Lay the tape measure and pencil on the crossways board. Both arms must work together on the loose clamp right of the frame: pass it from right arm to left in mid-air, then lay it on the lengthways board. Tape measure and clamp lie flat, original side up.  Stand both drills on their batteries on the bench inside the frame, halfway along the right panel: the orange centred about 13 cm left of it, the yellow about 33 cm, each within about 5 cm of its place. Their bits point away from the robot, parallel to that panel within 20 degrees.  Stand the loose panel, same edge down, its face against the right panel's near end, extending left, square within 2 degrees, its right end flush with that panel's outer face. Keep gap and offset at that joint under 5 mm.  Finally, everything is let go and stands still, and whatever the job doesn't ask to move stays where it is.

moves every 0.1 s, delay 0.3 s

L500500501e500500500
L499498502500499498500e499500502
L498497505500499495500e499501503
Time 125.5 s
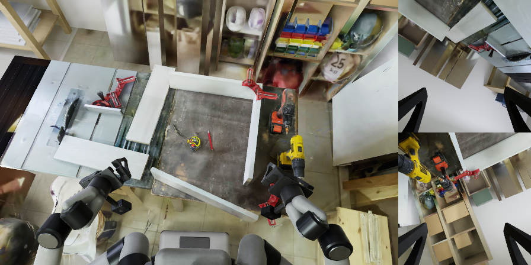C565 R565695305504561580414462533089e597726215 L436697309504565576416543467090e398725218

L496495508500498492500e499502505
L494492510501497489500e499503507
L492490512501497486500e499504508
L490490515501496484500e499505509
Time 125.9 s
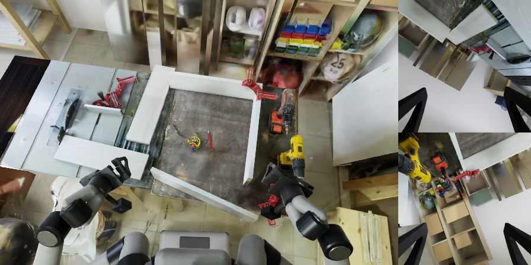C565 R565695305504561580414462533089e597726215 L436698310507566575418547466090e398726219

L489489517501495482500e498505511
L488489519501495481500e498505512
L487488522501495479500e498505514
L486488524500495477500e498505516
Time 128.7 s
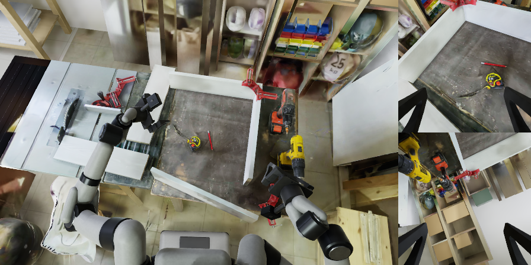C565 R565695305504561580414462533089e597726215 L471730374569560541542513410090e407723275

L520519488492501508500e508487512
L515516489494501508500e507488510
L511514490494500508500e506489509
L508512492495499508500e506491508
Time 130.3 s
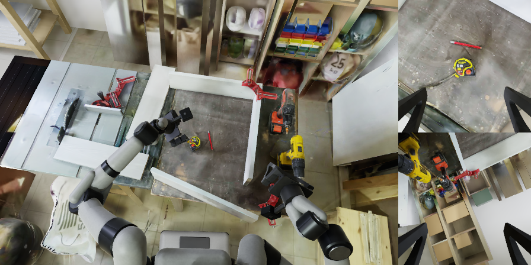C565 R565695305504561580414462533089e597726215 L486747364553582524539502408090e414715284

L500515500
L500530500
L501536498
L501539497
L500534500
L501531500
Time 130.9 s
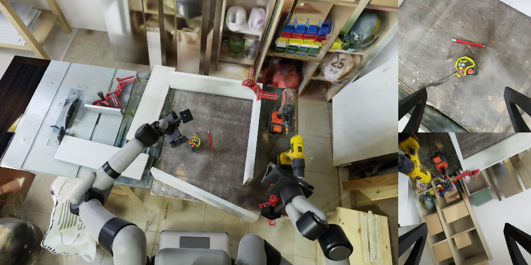C565 R565695305504561580414462533089e597726215 L486755363552582524539502408090e414717283

L501521499
L501516499
L501515501
L501516501
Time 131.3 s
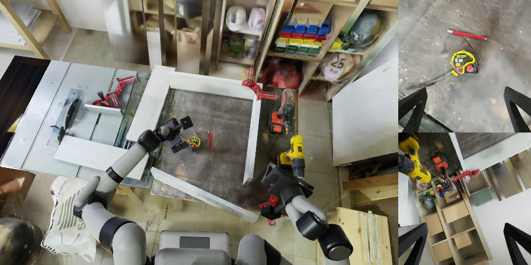C565 R565695305504561580414462533089e597726215 L486767363552582523540501408090e414723281

L501517498
L501513499
L501510500
L501509500
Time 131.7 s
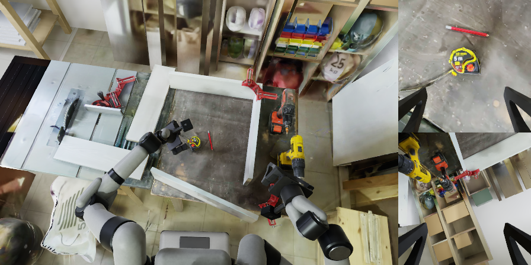C565 R565695305504561580414462533089e597726215 L486771364552582524540502408090e415725281

L501510499
L501510499
L501508499
L501505500
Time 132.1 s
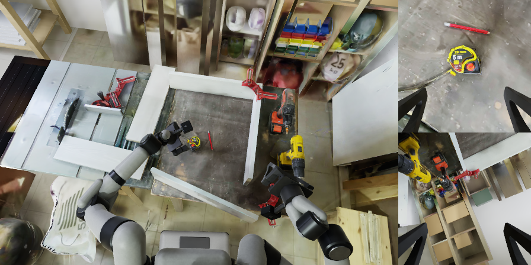C565 R565695305504561580414462533089e597726215 L486774364552582524540502408090e415726280

L501502500
hold
hold
hold
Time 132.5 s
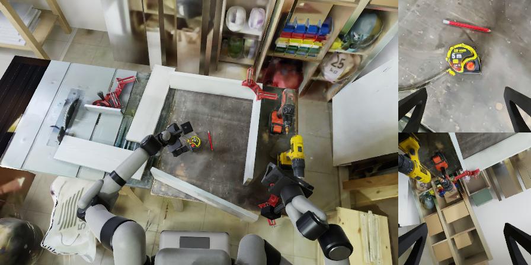C565 R565695305504561580414462533089e597726215 L486776364552582524540502408090e415727280

L501502499
hold
hold
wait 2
L508509506496499506500
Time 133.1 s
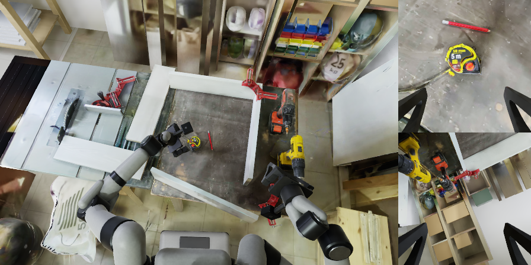C565 R565695305504561580414462533089e597726215 L486777364551583524540502408090e419727283

L516517511493497512500
L524518513493497513500
L526512516495498511500
L516507510496499507500
L512510505498500503500
L507513504
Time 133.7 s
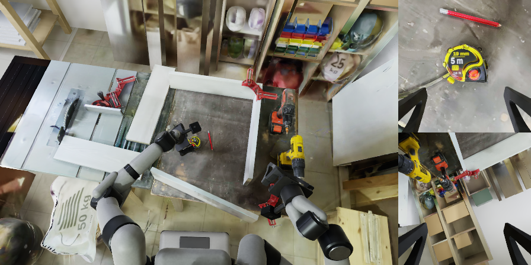C565 R565695305504561580414462533089e597726215 L492786368536591518543501410090e428726289

L505518503
L508516501
L506512502
L504508502
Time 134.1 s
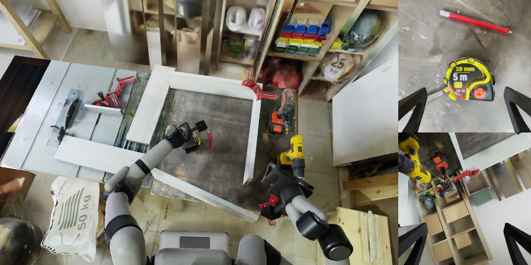C565 R565695305504561580414462533089e597726215 L496791370533593517543501410090e435726292

L503505501
L503505501
L503506502
L503507502
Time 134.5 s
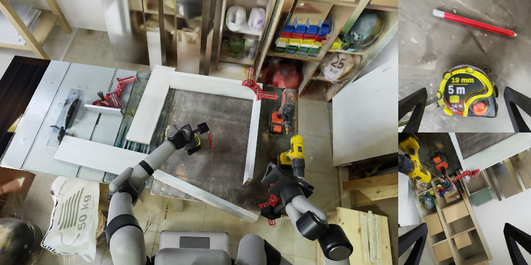C565 R565695305504561580414462533089e597726215 L497795370534593516543500410090e438728293

L503506502
L502504501
L501501501500499500460
L500499501500499500460
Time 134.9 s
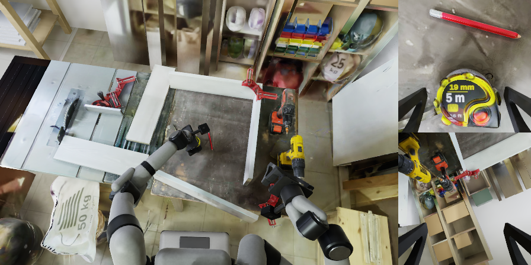C565 R565695305504561580414462533089e597726215 L498797371533593516543500410090e439729293

L500499501500499500460
L500500501500500500460
L500500501500500500460
L499500501500500500460
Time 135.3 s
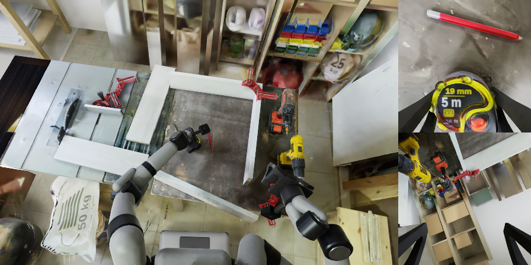C565 R565695305504561580414462533089e597726215 L499798371534593516543500410059e440729293

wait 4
L493482500
L488464499500499501490
L476468497501499502490
L468481497502500502490
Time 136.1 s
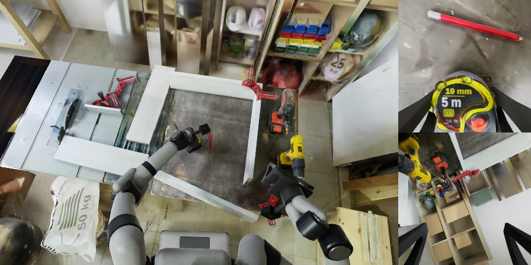C565 R565695305504561580414462533089e597726215 L498797370534593516543500410059e438728293

L461496492501500503490
L460501490500500503490
L463498491500501503490
L466495492501501502490
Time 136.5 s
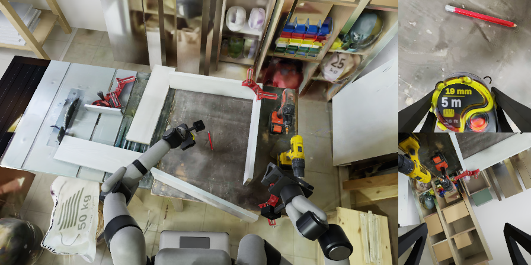C565 R565695305504561580414462533089e597726215 L484789369529594519544504410059e428724290

L466494492
L464496491501500502490
L463497492
L465496492501499501490
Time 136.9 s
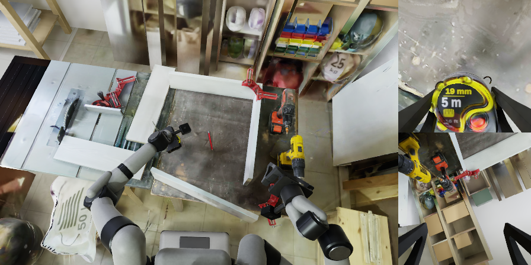C565 R565695305504561580414462533089e597726215 L472788367527594519543506410059e419721285

L465495492501498501490
L464494493501497501490
L464495493501496500490
L464495493501495500490
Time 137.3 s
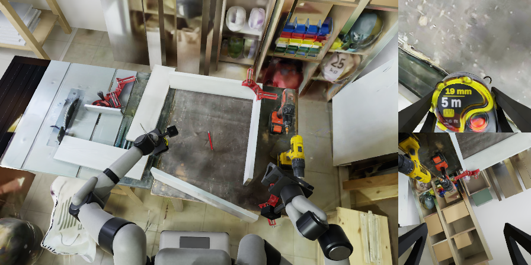C565 R565695305504561580414462533089e597726215 L455788363524595520546508411059e410718278

L464496492501494500490
L465496492501493499490
L465495492501492499490
L465495492500492499490
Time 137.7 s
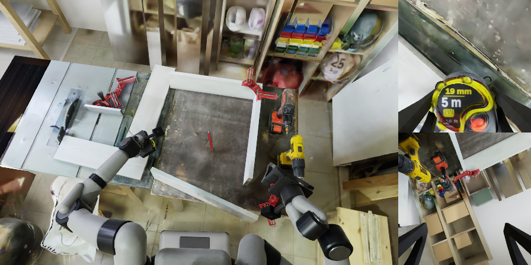C565 R565695305504561580414462533089e597726215 L440787360522595523553508415059e404714272

L465496492500491498490
L465495493501490498490
L464496492500489498490
L465496492500489498490
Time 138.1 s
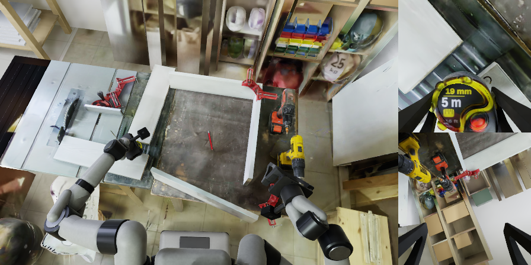C565 R565695305504561580414462533089e597726215 L428786358521595525562507422059e399712267

L465496493500488498490
L463496492500488498490
L463496492500488497490
L463496492501488497490
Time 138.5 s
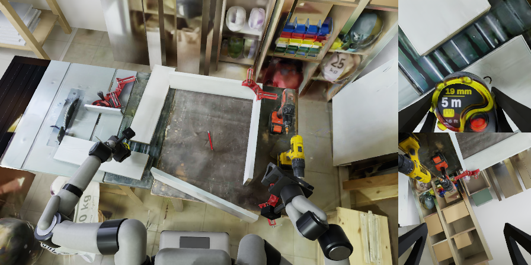C565 R565695305504561580414462533089e597726215 L414785355520594528573505432059e396709262

L463496493501488498490
L478497496500493499490
L483501497500494499490
L485504498501494498490
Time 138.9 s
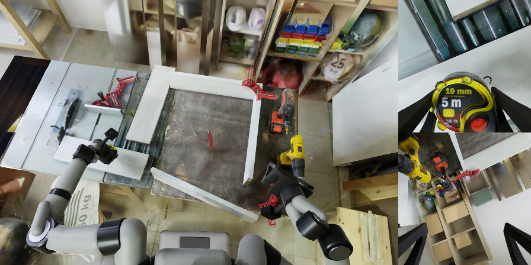C565 R565695305504561580414462533089e597726215 L398785351518593531585502447059e394706258

L482506498501494498490
L485504497500496499490
L496505500
L501505503
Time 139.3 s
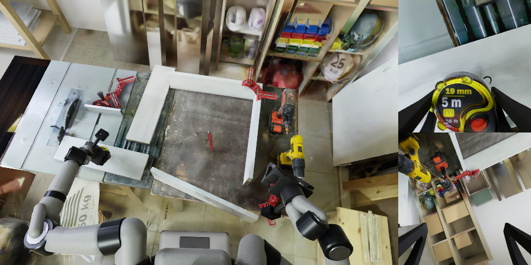C565 R565695305504561580414462533089e597726215 L391787351517593532588500453059e393706257

L503506504
L503506503
L503504503
L503504503
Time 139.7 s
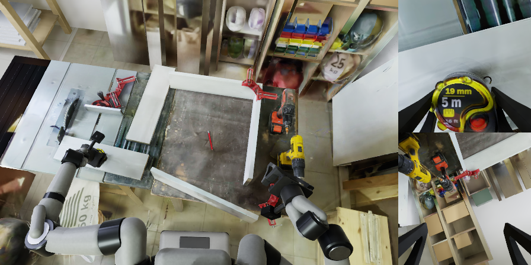C565 R565695305504561580414462533089e597726215 L389791350516593532589500455059e393707257

L502504503
L502505502
L503503502501500500524
L503501502500500500524
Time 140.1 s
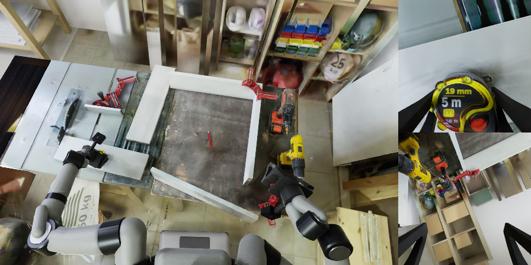C565 R565695305504561580414462533089e597726215 L389793350516593532589500455059e394709258

L504501501500500499522
L503500500500500499505
L502500500
L502499500
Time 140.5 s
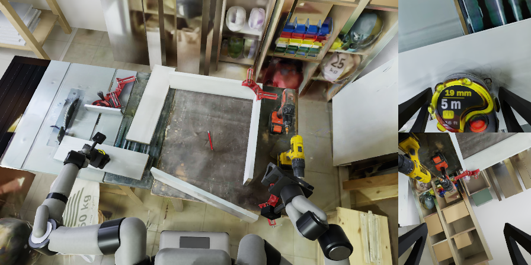C565 R565695305504561580414462533089e597726215 L390793351516593533589501455081e394710258

L503499500
hold
hold
hold
hold
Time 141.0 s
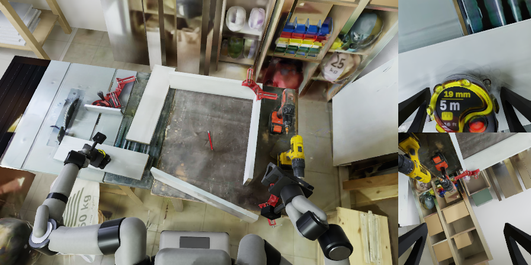C565 R565695305504561580414462533089e597726215 L390793351517593533589500455081e393707257

L497478493
L493456485
L488447485501502503500
L489451488501504504500
L510474497501510505500
L527494503501515505500
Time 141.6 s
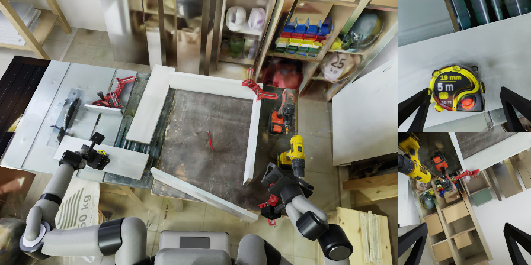C565 R565695305504561580414462533089e597726215 L389781346518593532589499454081e392700255

L538507508500519504493
L538509509500519504493
L525505506500511502495
L525503507501512502500
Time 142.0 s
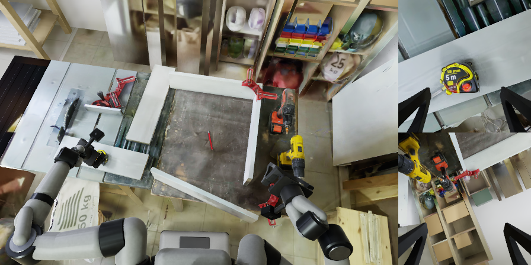C565 R565695305504561580414462533089e597726215 L398774348517593531577508436076e392693253

L528505508501515505500
L523504507501511503500
L528504506500512502493
L528505507500515504493
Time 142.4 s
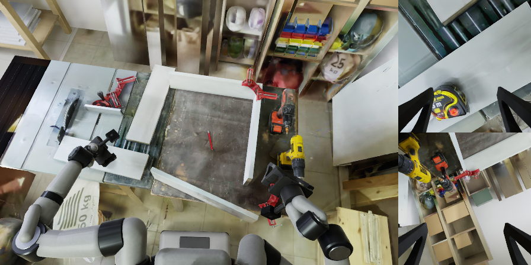C565 R565695305504561580414462533089e597726215 L409776351518594530563512423074e392698255

L524503507501511502500
L528503507501512502500
L529504509501516505500
L526502508501512502500
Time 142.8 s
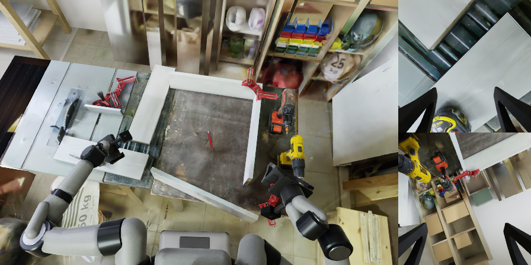C565 R565695305504561580414462533089e597726215 L417777353519594528551514415066e393703258

L528502508501512502494
L529503509501516505494
L527502508501513502500
L526502508501512502500
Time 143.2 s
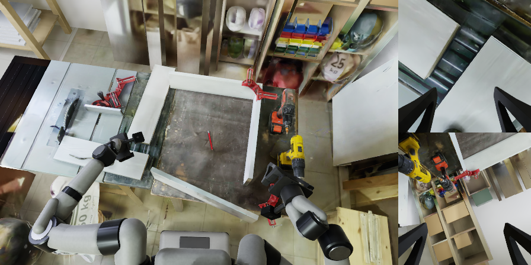C565 R565695305504561580414462533089e597726215 L427779356517595525532519407062e395708261

L526504509501515505500
L525503507501512503500
L527502507501512502493
L528503510501516505493
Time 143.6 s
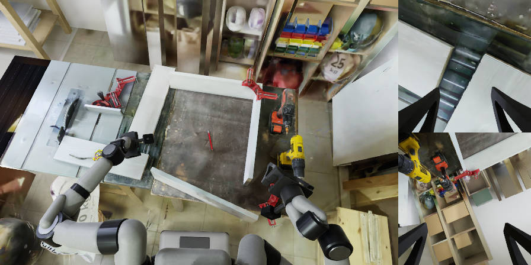C565 R565695305504561580414462533089e597726215 L436780358517596523515521403060e398711265

L524502508501512503500
L528502507501512503500
L528503509501515505500
L524502506501512503500
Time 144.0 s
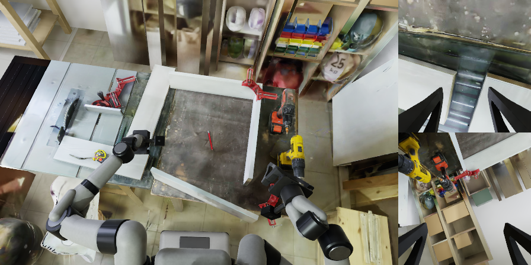C565 R565695305504561580414462533089e597726215 L448781361518596522497523403052e402715270

L527500506501512503495
L526502508501515506495
L524501506501512503500
L527500506501513503500
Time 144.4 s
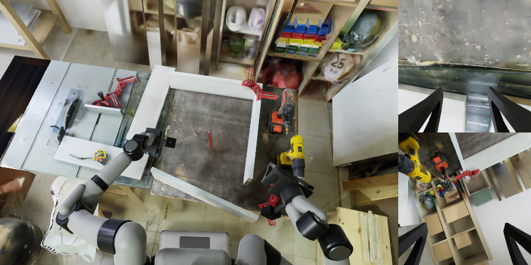C565 R565695305504561580414462533089e597726215 L457783364515597520477523405049e407717275

L527501508502516506500
L538501508502519507500
L542500507502519507500
L539498509502519507495
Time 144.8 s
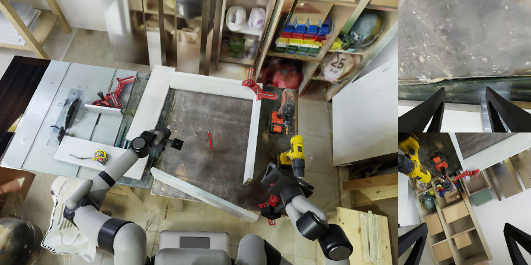C565 R565695305504561580414462533089e597726215 L467784366513597519457523413047e413718281

L536498508502519507495
L537498507502519507500
L538498506502519508500
L538497506502518508500
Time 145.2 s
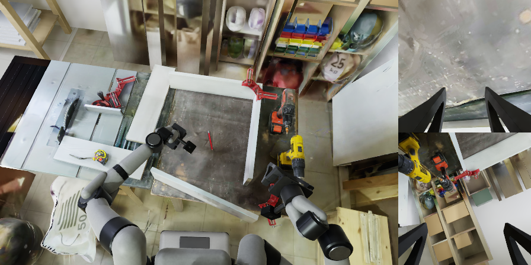C565 R565695305504561580414462533089e597726215 L481783369510598519437521425042e421719287

L538496506502518508500
L537496506503519508500
L537496505503519508500
L535496504503517508500
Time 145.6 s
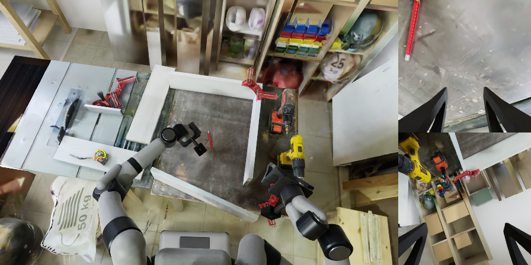C565 R565695305504561580414462533089e597726215 L495783371505598520418515444042e432718293

L530496504502515507500
L525497502502512505500
L513498502501507503500
L510499501501506503500
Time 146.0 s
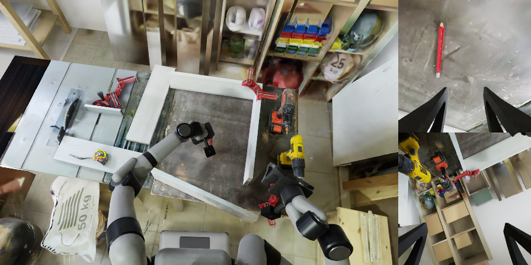C565 R565695305504561580414462533089e597726215 L509781372499597523406507467042e444716298

L509499502501506503500
L512498502502506503500
L512498502502505502500
L509499502501505502500
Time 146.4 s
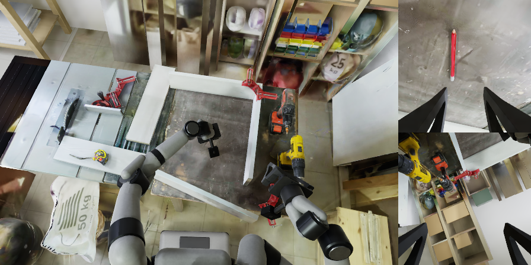C565 R565695305504561580414462533089e597726215 L512781373498597524404504474042e450714300

L507500501500505502500
L508499501501504502500
L509497502501504502500
L505498502501503501500
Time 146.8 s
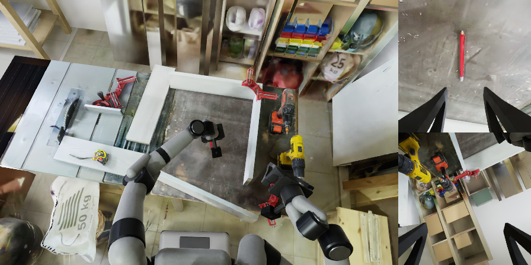C565 R565695305504561580414462533089e597726215 L516781373497597525402502481042e454713301

L502498502
L500499501
L499499501
L498499502
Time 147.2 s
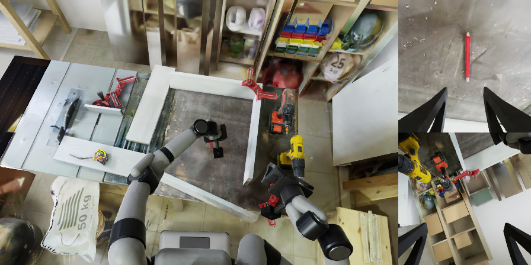C565 R565695305504561580414462533089e597726215 L518781373497597525401501484042e457712301

hold
L498513503
L497523503501499501500
L496527501
L500518498
L501514499500500500486
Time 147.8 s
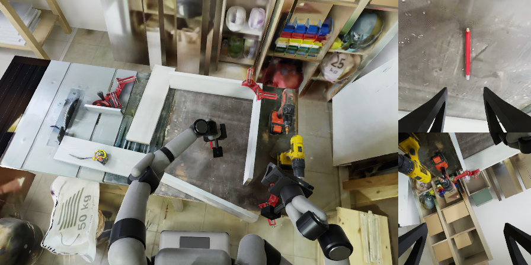C565 R565695305504561580414462533089e597726215 L517784375496596528401500484042e458713301

L502514499500500500486
L502515499500500500493
L501514498
L500511498
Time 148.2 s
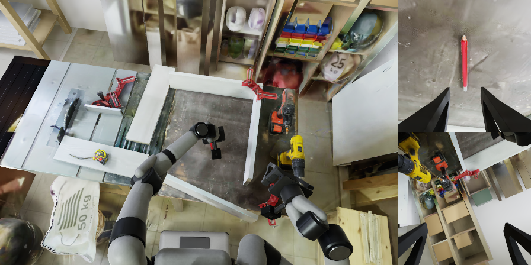C565 R565695305504561580414462533089e597726215 L517790375495596528401500484026e460715300

L501510498
L500510499
L501510499
L501508499
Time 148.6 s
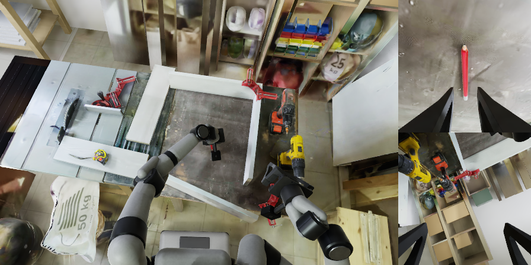C565 R565695305504561580414462533089e597726215 L517794375495596528401500484027e462716300

L501505499
L501502499
hold
hold
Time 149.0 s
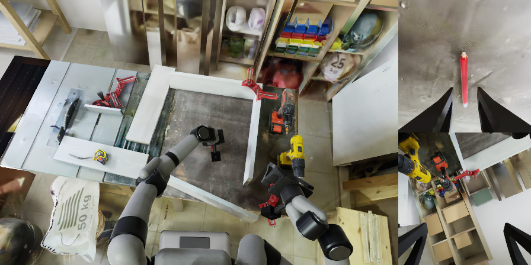C565 R565695305504561580414462533089e597726215 L517796375495596528401500484027e463717300

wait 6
L500502500
L500504500
L500506500
L500506500
L501505500
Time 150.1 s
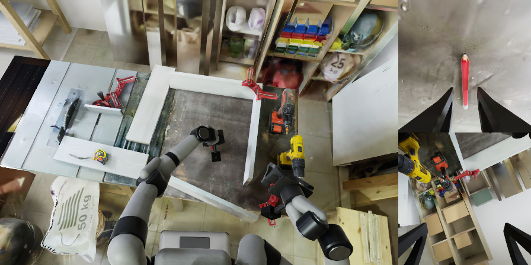C565 R565695305504561580414462533089e597726215 L517797375495596528401500483027e463717300

L501505500
L500500500
L500500500
hold
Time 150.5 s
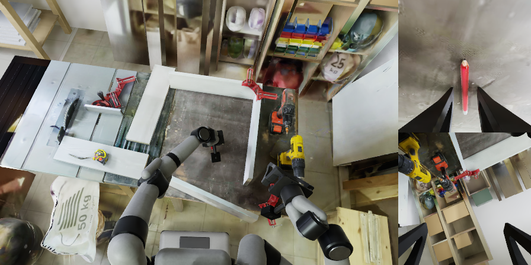C565 R565695305504561580414462533089e597726215 L517799375495596528401500483027e464718300

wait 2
L499499500
L499499500500500500473
L499499500500500500473
L500499500500500500486
L500500500500500500495
